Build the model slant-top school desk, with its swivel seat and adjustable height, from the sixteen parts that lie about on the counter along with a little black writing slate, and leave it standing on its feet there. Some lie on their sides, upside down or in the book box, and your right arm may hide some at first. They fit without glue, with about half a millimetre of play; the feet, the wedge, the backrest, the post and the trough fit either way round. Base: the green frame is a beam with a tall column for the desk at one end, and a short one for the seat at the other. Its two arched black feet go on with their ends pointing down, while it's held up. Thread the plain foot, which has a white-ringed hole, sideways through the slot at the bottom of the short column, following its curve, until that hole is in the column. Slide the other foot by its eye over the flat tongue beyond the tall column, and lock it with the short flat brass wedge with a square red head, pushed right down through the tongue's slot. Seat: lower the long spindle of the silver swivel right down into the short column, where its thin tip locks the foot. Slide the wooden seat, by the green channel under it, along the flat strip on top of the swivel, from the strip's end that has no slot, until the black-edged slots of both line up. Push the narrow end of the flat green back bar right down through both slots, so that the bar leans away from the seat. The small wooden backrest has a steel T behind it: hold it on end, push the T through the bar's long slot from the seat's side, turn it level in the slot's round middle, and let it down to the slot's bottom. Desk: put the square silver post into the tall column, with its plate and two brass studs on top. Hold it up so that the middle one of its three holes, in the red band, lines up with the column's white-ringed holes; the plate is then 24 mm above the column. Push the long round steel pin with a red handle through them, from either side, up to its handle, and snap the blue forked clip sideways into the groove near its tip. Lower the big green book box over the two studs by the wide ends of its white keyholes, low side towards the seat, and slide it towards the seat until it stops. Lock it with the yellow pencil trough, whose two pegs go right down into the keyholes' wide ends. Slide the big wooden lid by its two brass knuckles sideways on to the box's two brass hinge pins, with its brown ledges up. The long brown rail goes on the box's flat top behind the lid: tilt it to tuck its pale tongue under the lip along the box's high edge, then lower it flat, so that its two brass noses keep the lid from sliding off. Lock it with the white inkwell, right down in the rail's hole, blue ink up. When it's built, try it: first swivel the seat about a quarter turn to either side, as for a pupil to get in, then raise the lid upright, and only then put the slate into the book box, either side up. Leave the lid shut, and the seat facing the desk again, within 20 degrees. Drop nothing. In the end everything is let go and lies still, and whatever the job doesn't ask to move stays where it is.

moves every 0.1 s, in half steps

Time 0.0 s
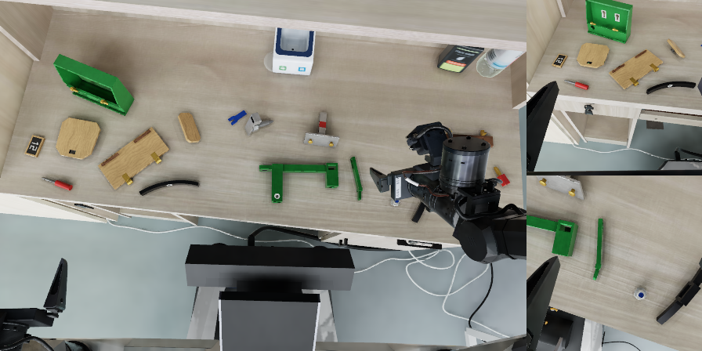C576 R562668295485579559598504520106 L411638252500532595600499501106

R522518497488514501460
R540534496476526501460
R570556494462540502460
R586570493454550503465
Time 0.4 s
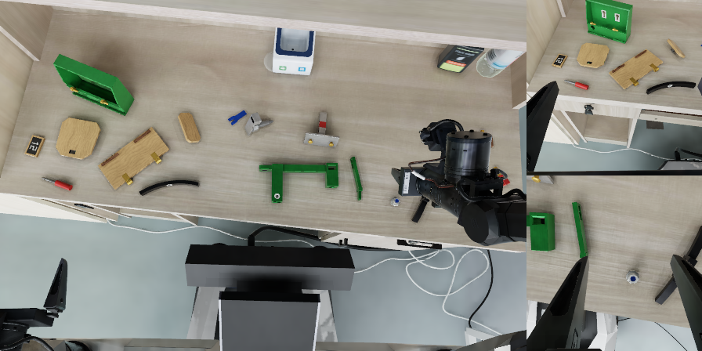C576 R569674293492587548600508503061 L411638252500532595600499501106

R592578493450552501477
R592580491448552503490
R578570494456546502500
R566560494464538502500
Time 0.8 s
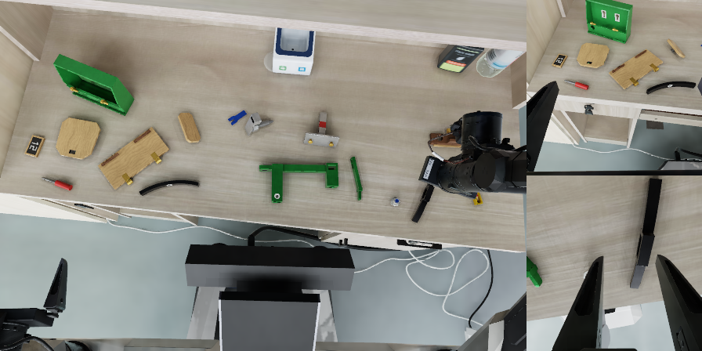C576 R588689291503599515592503462038 L411638252500532595600499501106

R536536498478520501500
R518520501490508501500
R504508500
R502502502
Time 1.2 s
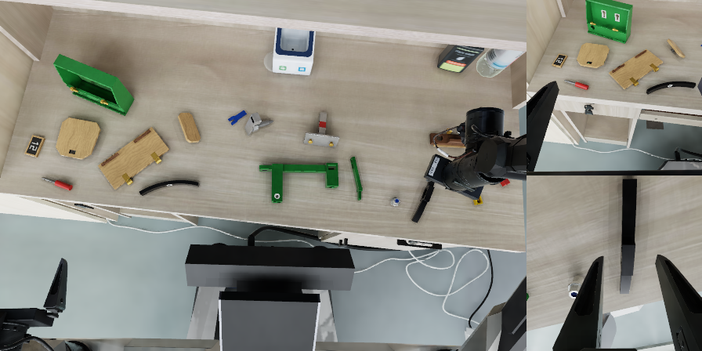C576 R591693290503600507590500455038 L411638252500532595600499501106

hold
hold
R498498504
R498498504
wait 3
R500512502498500500500
R502526502
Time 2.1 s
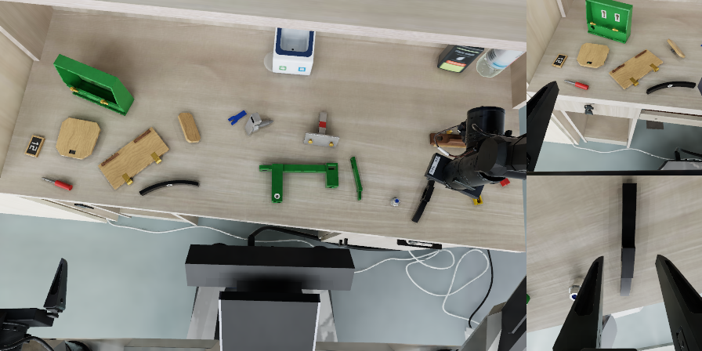C576 R592693291503600508589501455038 L411638252500532595600499501106

R502542500
R502550498
R502544496
R502536492
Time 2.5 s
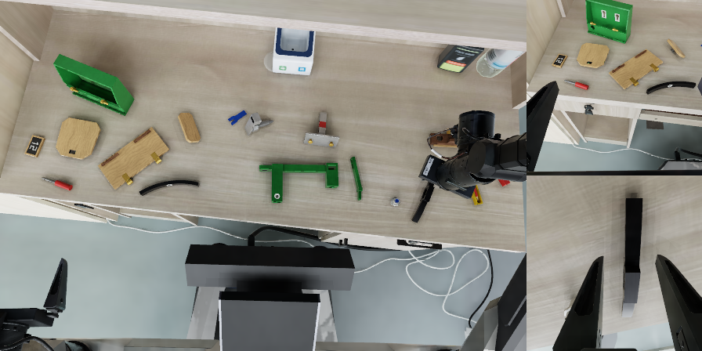C576 R592701292503600508589501455038 L411638252500532595600499501106

R502524494
R502518496
R502512496
R502508496
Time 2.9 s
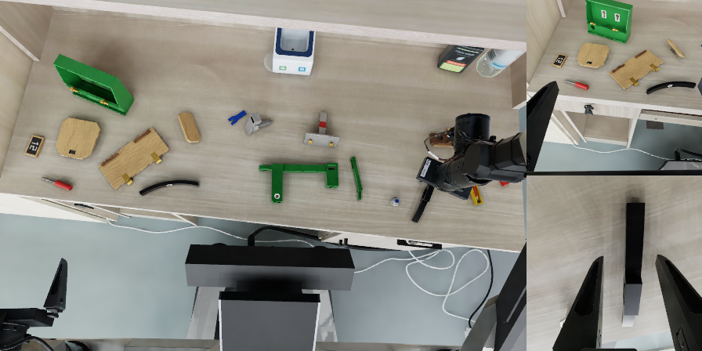C576 R592704292503600507589500455038 L411638252500532595600499501106

R502504496500502500462
R502504496500502500462
R502502496498500500476
R502502496498500500489
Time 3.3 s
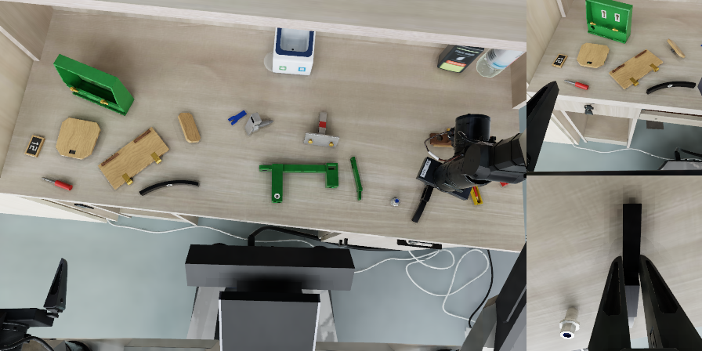C576 R592704292503600508589501455012 L411638252500532595600499501106

R502502498500502500489
R502502498500502498489
R500492498
R500482498
R500466500
R498452504
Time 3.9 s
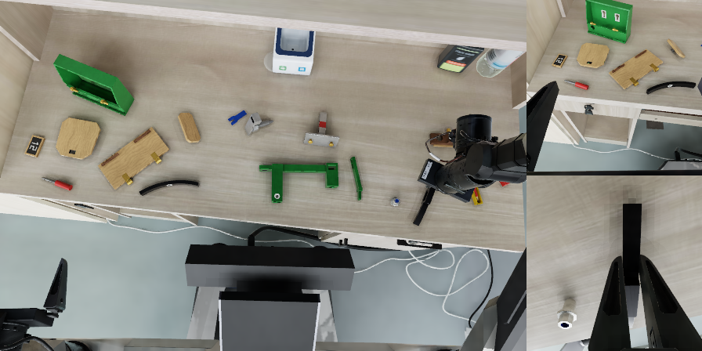C576 R592702290503600505589499455012 L411638252500532595600499501106

R500462508
R501478512
R500492508
R500496506
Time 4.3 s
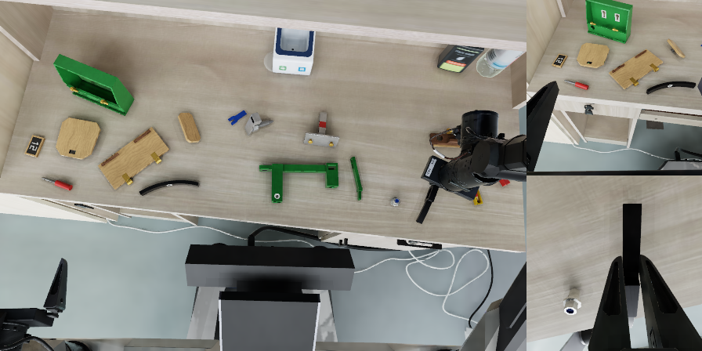C576 R592698291503600507589500455012 L411638252500532595600499501106

R500496506
R500496506
R500498504
hold
R474488505496498506490 L501480518492500500500
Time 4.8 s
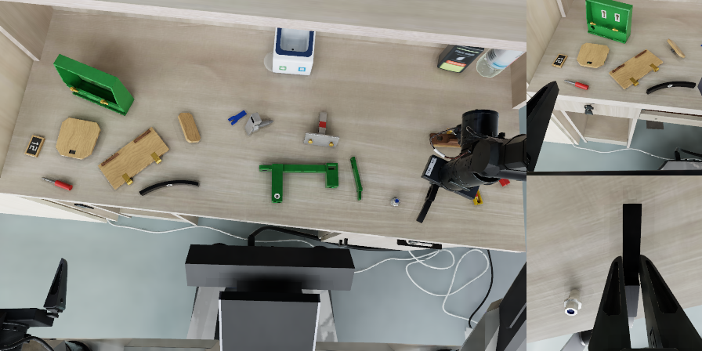C576 R592698291504600507589500455012 L411638252500532595600499501106

R448476507493496512490 L502458534482500501500
R417462513489492521490 L502444568474500501500
R397452516487492525490 L503442590470500502500
R391446518487492527490 L506462608466502500500
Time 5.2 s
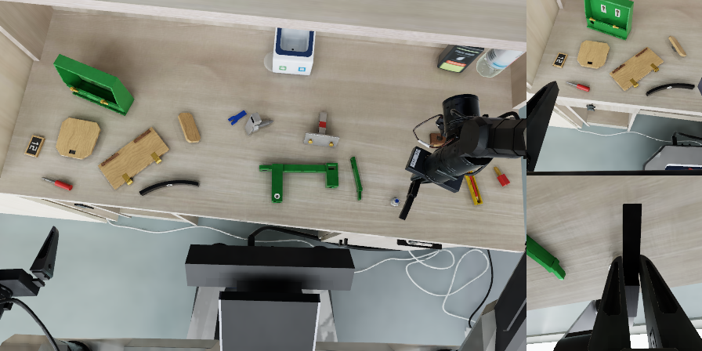C576 R577691292490599497589508456012 L412628265500548588600499500106

R389446518487490527490 L504476614468500500500
R407456515489492523490 L504502608472496504460
R423466512491494519490 L521516599478502501460
R454484503493496510490 L562528563488508501460
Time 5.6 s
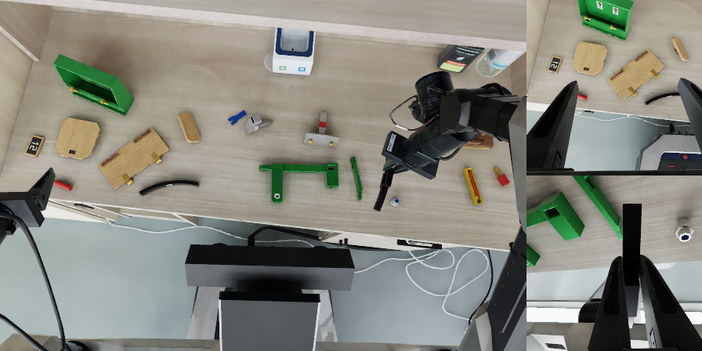C576 R561682295476597490589518458012 L414628284497562579600501502068

R474494501498496504490 L584536529496508502464
R488498499 L618536501504520500476
R492498498 L622544489504520502490
R494498498 L627548483504520502500
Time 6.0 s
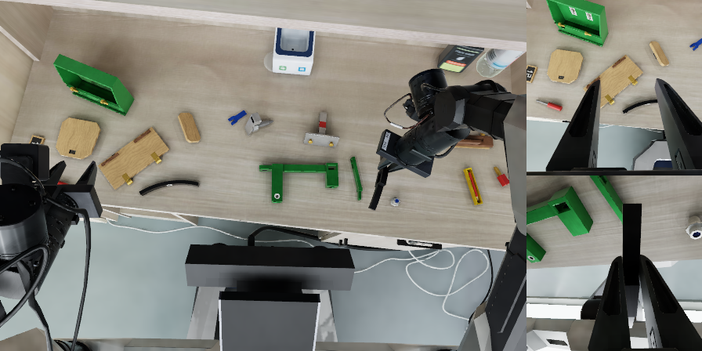C576 R559682295475596489589518459012 L433633287501558582600502497039

R496500498 L625548483504518502500
R496500498 L621548483504518504500
R496500498 L619548483504516506500
R496500498 L617546484504516504500
